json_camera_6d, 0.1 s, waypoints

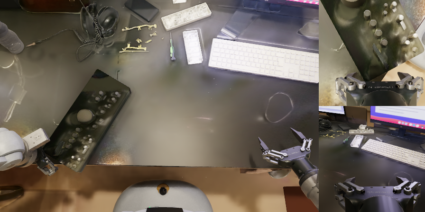R 357 83 809, -19 -58 79, 96 -28 3, 102. L -385 178 930, 2 23 97, 55 81 -21, 102. Camera 962, -1 -29 -96
{"right": {"position": [0.357, 0.083, 0.809], "rotation": [-0.204, -0.764, -0.613, 0.960, -0.279, 0.028], "gripper": 0.102}, "left": {"position": [-0.385, 0.178, 0.930], "rotation": [0.837, -0.536, 0.111, 0.547, 0.811, -0.207], "gripper": 0.102}}

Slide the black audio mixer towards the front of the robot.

{"right": {"position": [0.357, 0.083, 0.809], "rotation": [-0.204, -0.764, -0.613, 0.960, -0.279, 0.028], "gripper": 0.102}, "left": {"position": [-0.377, 0.178, 0.943], "rotation": [0.825, -0.551, 0.123, 0.565, 0.798, -0.210], "gripper": 0.102}}
